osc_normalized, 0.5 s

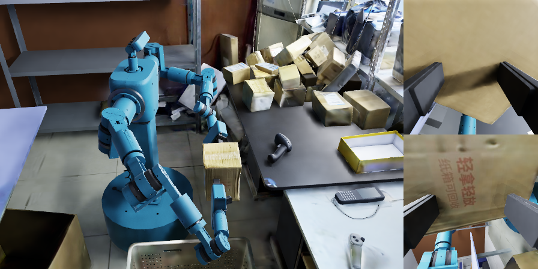R 446 -526 23, -14 98 -14, -1 -15 -99, 72. L 437 -343 55, 18 -98 -6, 47 3 88, 59. Camera 501 -1558 992, -9 82 -56, 99 11 0

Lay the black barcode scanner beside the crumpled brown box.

[-0.001, -0.028, -0.016, 0.000, 0.004, 0.001, -1.00, -0.014, 0.061, 0.029, -0.002, 0.002, -0.004, -0.62]
